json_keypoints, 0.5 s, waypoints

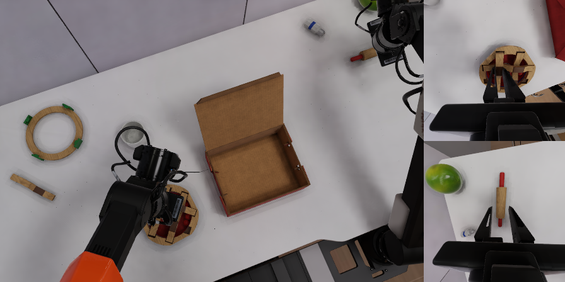R 441 -497 53, 20 -38 -90, -97 3 -23, 34. L 279 127 53, 9 -7 -99, -61 -79 0, 13. Camera 171 51 843, 24 -9 -97, -36 -93 0
{"right": {"points": [416.5, -451.5, 161.1, 467.0, -498.0, 59.1, 414.9, -496.5, 46.7]}, "left": {"points": [268.1, 135.5, 171.8, 268.9, 114.3, 52.6, 289.1, 140.4, 52.6]}}

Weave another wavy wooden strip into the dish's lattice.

{"right": {"points": [416.5, -451.3, 161.0, 467.2, -497.8, 59.1, 414.5, -496.3, 46.6]}, "left": {"points": [274.6, 129.5, 166.8, 274.4, 117.0, 47.0, 286.7, 132.8, 47.0]}}
